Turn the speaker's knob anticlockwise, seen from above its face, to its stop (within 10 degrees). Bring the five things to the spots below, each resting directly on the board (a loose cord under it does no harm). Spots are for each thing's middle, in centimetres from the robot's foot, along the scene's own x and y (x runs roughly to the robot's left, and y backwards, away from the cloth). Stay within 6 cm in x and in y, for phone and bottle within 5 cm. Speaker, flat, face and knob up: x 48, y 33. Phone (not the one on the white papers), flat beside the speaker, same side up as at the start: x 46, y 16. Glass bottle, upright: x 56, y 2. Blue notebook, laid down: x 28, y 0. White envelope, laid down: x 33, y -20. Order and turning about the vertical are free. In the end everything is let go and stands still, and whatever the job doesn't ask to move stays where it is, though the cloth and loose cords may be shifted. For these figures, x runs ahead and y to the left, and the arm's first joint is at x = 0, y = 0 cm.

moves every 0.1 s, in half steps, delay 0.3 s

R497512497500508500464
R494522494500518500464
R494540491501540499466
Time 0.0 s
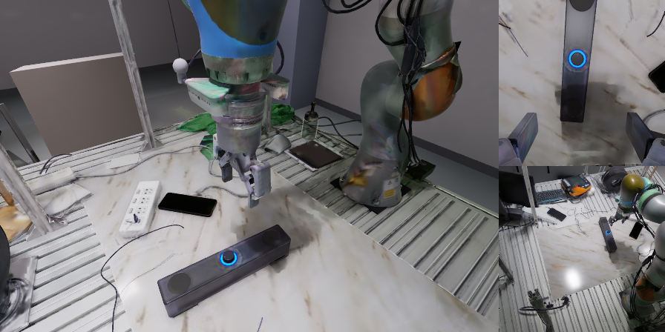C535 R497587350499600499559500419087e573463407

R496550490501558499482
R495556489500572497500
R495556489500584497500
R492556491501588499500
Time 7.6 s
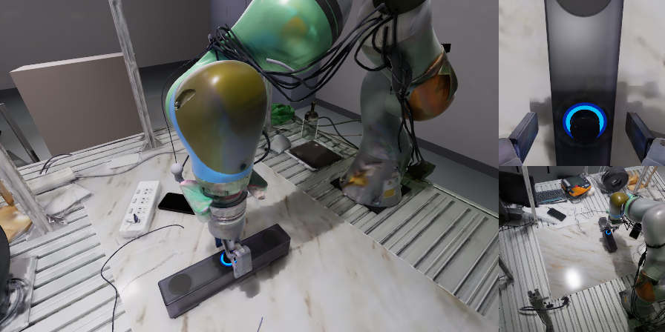C535 R491631341500600499553499415087e550478393

R500506500501502501460
R501502499500500500460
R500502500500500500460
R501496501500500500460
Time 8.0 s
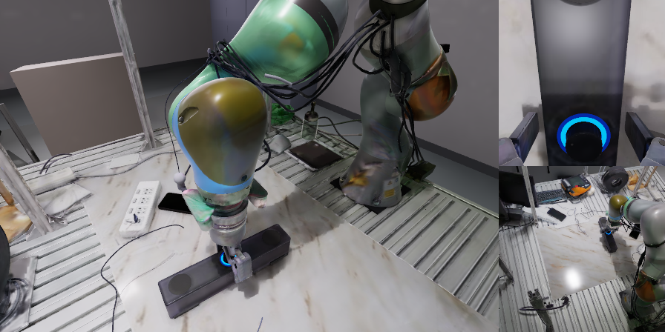C535 R491636342500600500552500415078e548480392

R500496500500500500460
R500496500500500500460
R499496499
R499496499
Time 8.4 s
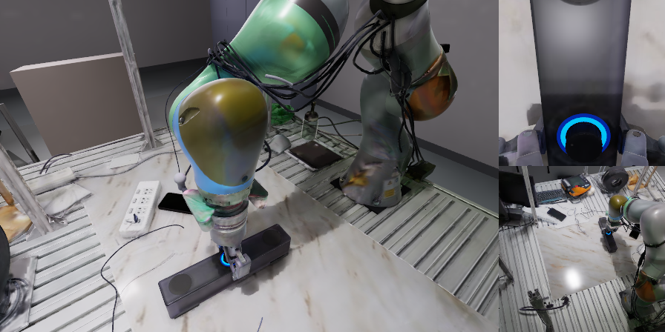C535 R491636342500600500552500415060e548480392

R499496499
R499496499
hold
R499486499
R499472499
R497460497
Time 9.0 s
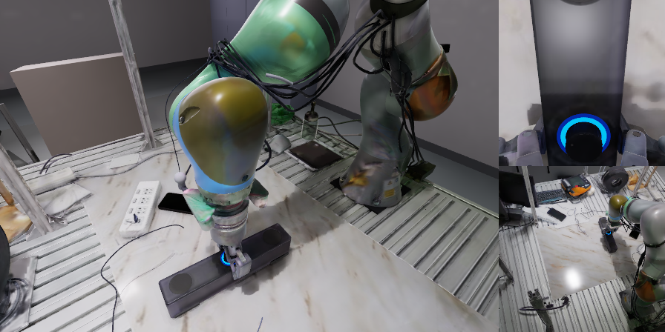C535 R491635342500600500552500415060e549480392

R496454496
R497470497
R496488496
hold
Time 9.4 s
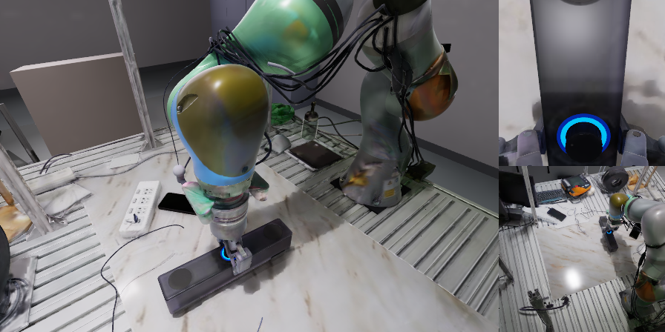C535 R491630342500600500552500415060e550478393

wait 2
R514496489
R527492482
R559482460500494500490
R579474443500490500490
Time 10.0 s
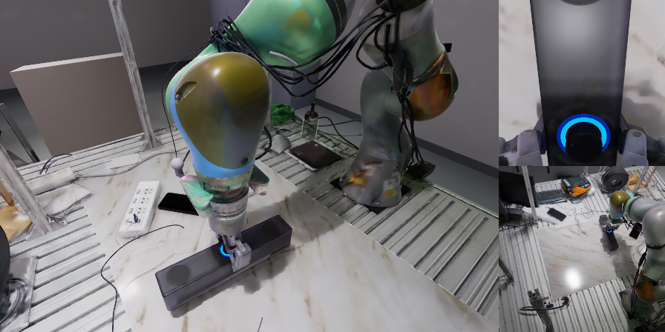C535 R491627342500600500552500415060e552477394

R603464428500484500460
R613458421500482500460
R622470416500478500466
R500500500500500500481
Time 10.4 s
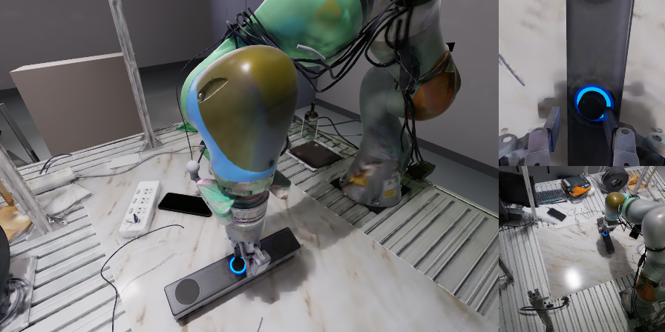C535 R502624334500600500555500416040e557474392

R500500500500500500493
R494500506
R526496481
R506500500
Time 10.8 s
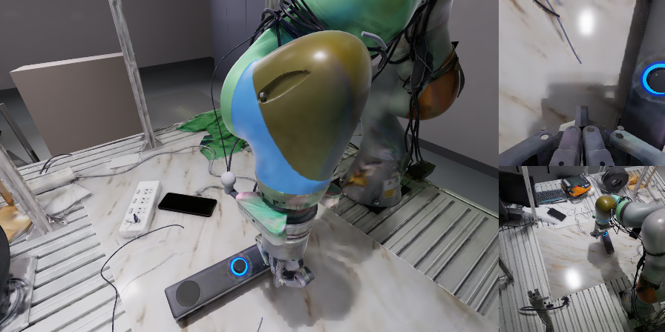C535 R515619325500600499561499421000e564471390

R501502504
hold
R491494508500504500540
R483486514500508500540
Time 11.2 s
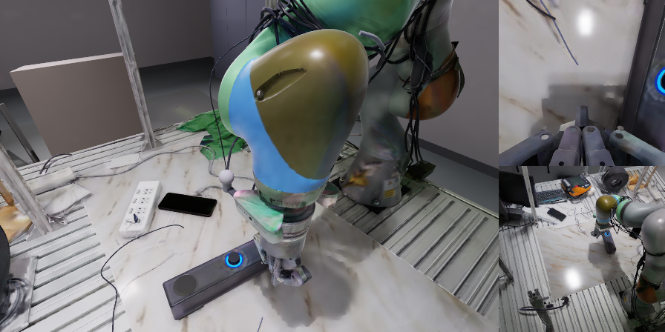C535 R516619323500600499561499421000e564471391

R463480525500526500540
R450478532500540500538
R436488543501554501525
R429500550501564501512
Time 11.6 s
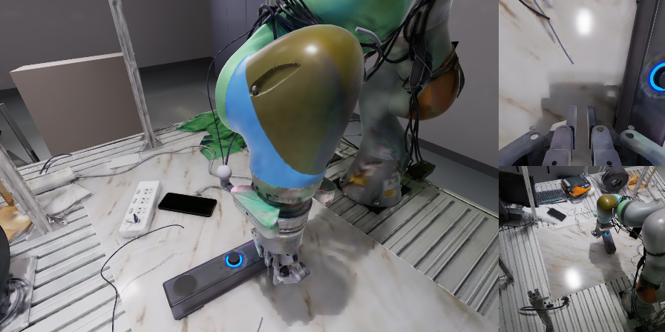C535 R514617325500600500557500418020e564471391

R434514553500554500500
R441522551500544500500
R456520538500528500500
R467516526500512500500
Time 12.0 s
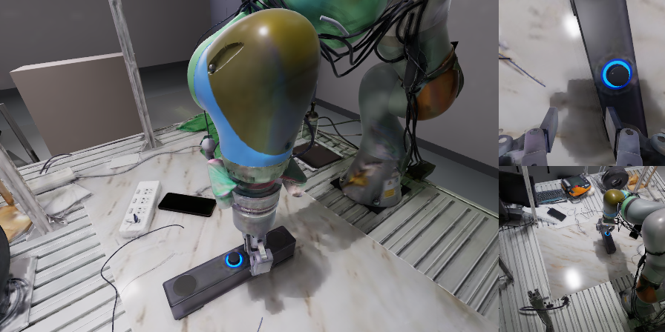C535 R502615333500600500522500402052e563471392

R483508514
R493504507
hold
hold
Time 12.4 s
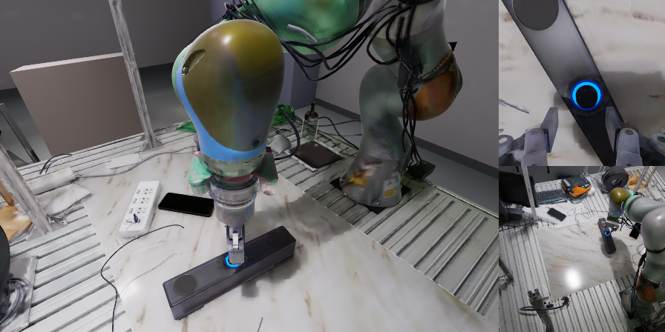C535 R495618340499600500506500400052e560473392

hold
R497512500
R496522501
R497530503
R500532503501502499500
R503528503
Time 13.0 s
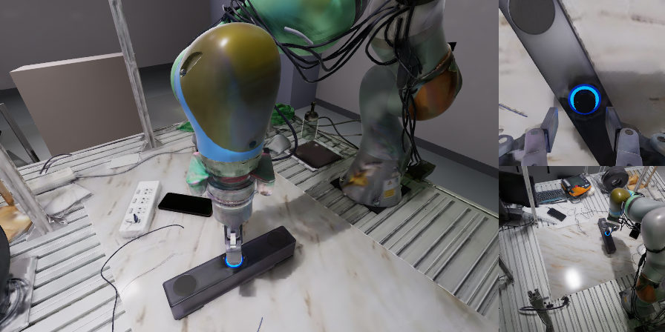C535 R494620340499600500505500400052e559473392

R503522503
R503512500500500500460
R504506501500500500460
R504502501500500500460
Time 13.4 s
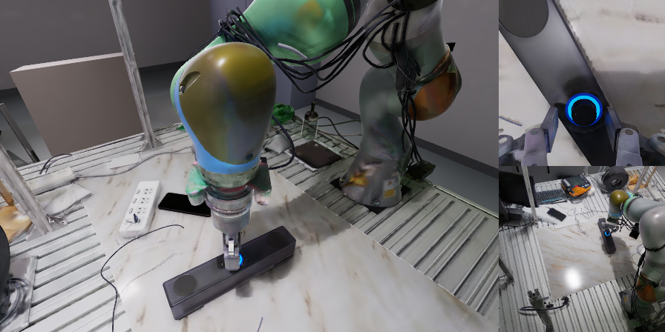C535 R493625341499600500505500400052e557475390

R503502500500500500466
R501500499500500500473
R503500500500500500473
R503500500500490500473
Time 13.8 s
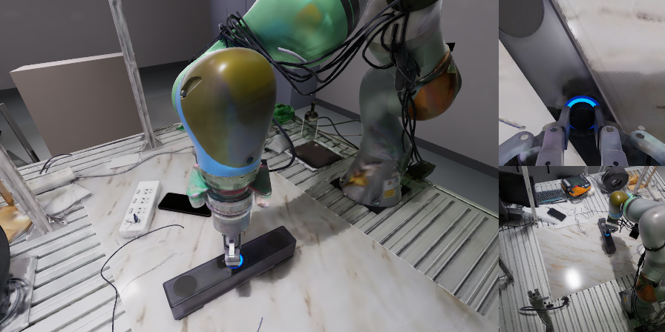C535 R493626341499600500504500400027e556476390

R501502499500480500490
R501502499500472500490
R501502501501470499490
R501502501501470499490
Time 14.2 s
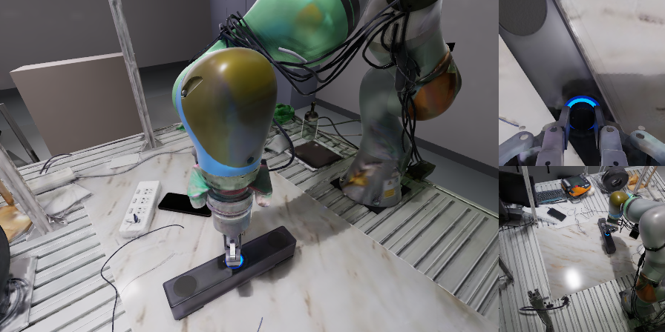C535 R493626341499600500509500400027e556475390

R501502501500470500490
R501502501500468500490
R501502501500468500490
R501502501500472497490
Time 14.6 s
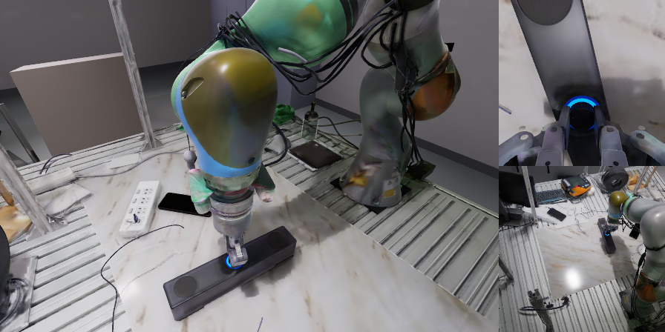C535 R493626340499600500531500405027e555476392

R500502503500476497490
R499502501500488500490
hold
hold
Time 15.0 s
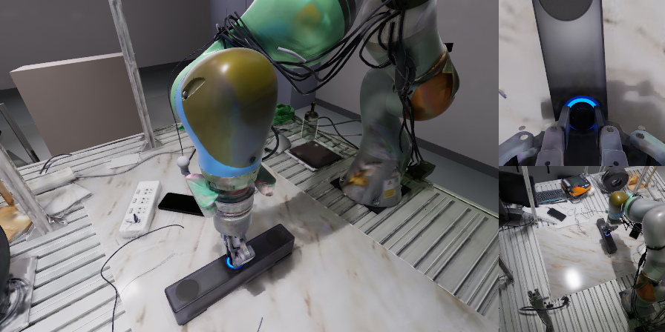C535 R494626340500600500551500414027e554476393

hold
hold
R499500501500498500540
R499500501500498500540
R500500500500500500540
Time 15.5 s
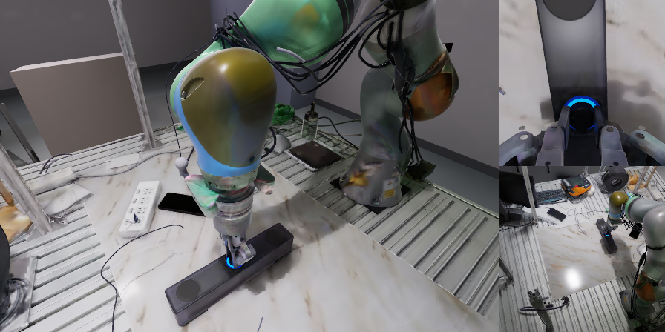C535 R494626340500600499553500415027e553476394

R500500500500500500540
R500500500500500500539
R500500500500500500526
R501500501500500500514
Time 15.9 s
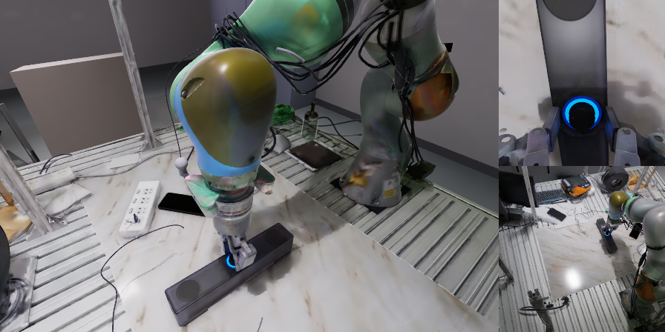C535 R493626340500600499553500415055e553476394

hold
hold
hold
hold
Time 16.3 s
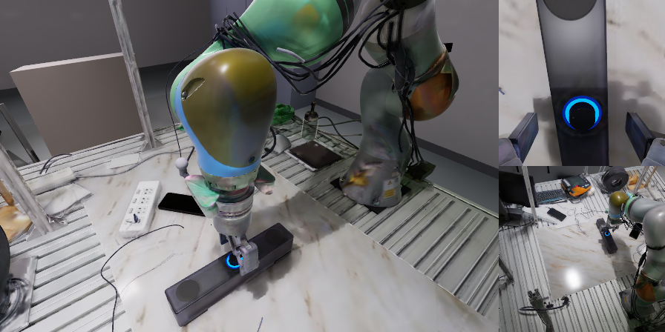C535 R494626340500600499554500416087e553476394

R499514499500496500500
R501528499500492500500
R507542499501490499500
R510548502501490499500
R508540500501494499500
R508532503
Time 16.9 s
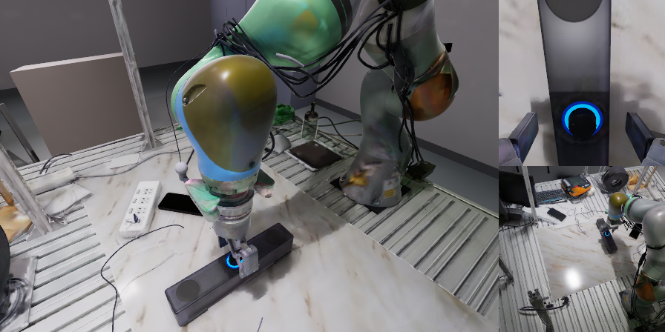C535 R493629340499600499557500418087e552477393

R504518499500498500460
R504510501500500500460
R503504500501500499460
R503502500501500499460
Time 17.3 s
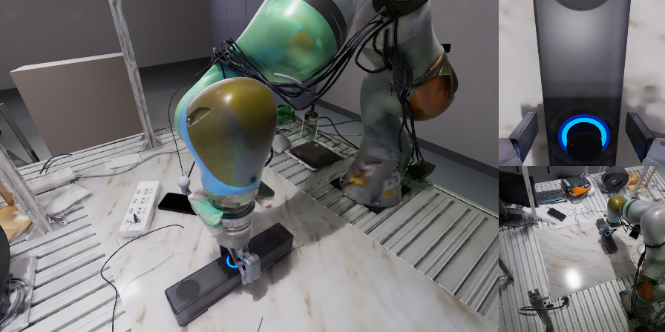C535 R494635340499600499560500420086e549479392

R501502499500500500460
R501502499500500500460
R501502499500500500460
R501488499
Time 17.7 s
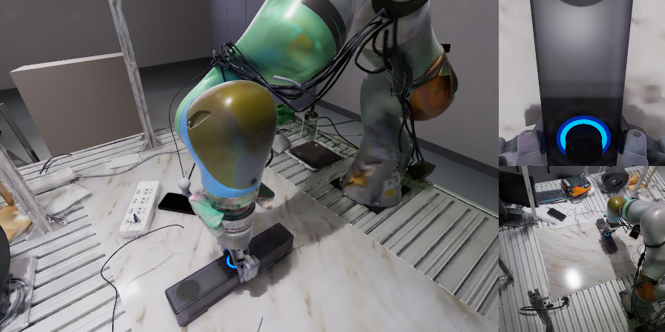C535 R494636340500600500560500420060e549480391

R501474499
R500460497
R499454496
R497468494
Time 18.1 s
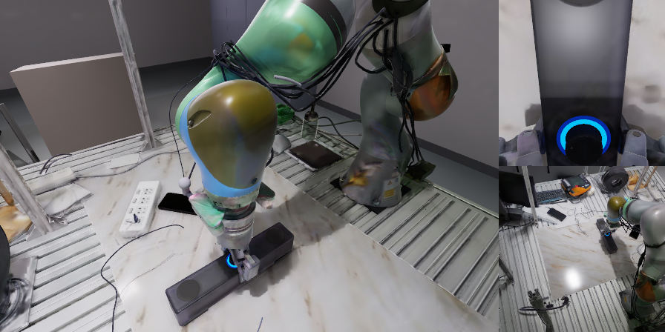C535 R494635341500600500560500420060e550479392

R496484496
R497496497
R499496499
R499498499
